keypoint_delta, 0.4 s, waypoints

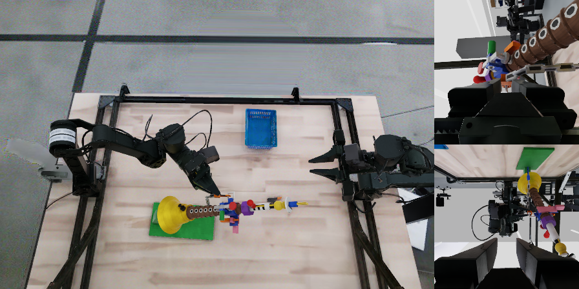R 265 793 297, -97 24 2, -2 -1 -100, 24. L -2 818 229, 67 -2 -74, 6 100 3, 13. Camera 1045, 0 91 42, 100 0 0

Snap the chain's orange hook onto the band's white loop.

R500500500500500503500500494 L502516500498463499495490501
